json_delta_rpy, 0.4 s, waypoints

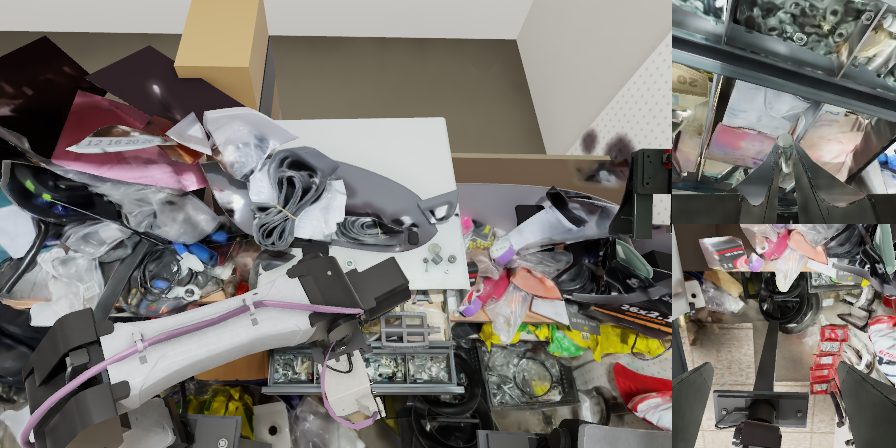R 273 -347 1467, 49 2 -87, 4 -100 -1, 87. L 179 62 1262, 1 -5 -100, -38 92 -5, 9. Camera -8 46 1953, 47 2 -88, 5 -100 1

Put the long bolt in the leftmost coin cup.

{"right": {"position": {"x": 0.1, "y": 0.1, "z": 0.2}}, "left": {"position": {"x": -23.4, "y": 14.0, "z": 8.4}, "rotation": {"roll": 1.3, "pitch": 4.7, "yaw": 0.1}, "grip": 0.03}}
